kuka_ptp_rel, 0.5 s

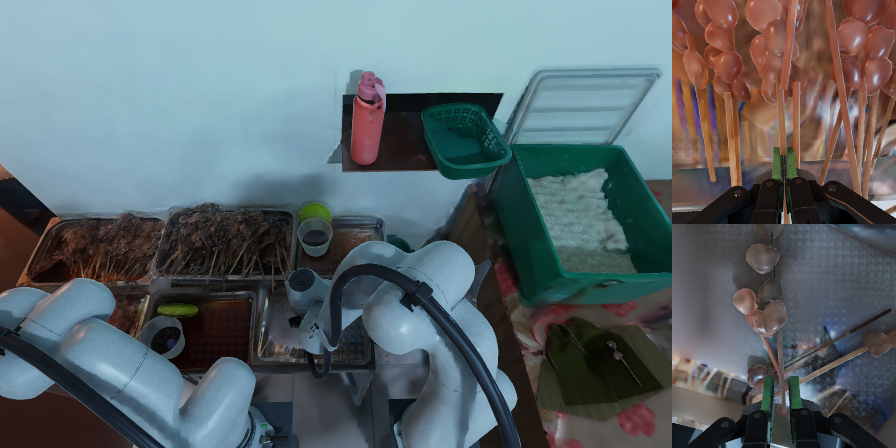R joints 29 21 14 -144 -18 163 41, 312 71 91, 0 0 -100, 36 -93 0, 16. L joints 61 44 5 -103 -3 146 69, 257 843 59, -4 -1 -100, 0 -100 1, 5. Camera -89 -6 1277, 56 -1 -83, -2 -100 0

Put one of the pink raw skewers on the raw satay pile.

R: GRIP(16.0)
L: PTP_REL {A1 0.04, A2 0.01, A3 -0.09, A4 -0.08, A5 0.11, A6 0.10, A7 -0.11}
L: GRIP(0.0)
